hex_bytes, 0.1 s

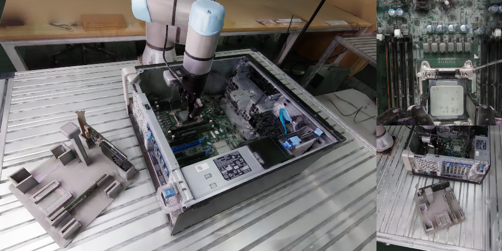R 66 451 456, 0 100 0, -42 0 91, 49. Camera 495, 11 74 66, 99 -15 0

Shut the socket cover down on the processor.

6E27E9712800800800748
